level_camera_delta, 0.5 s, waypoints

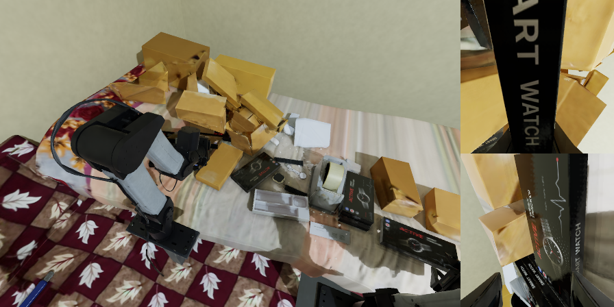R 587 633 139, 33 54 77, -35 83 -44, 52. L -81 607 549, 29 50 82, 8 -87 50, 20. Camera 755, 1 77 64, 100 -1 0

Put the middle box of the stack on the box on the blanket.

R408465586527459509500 L587455437499562474480
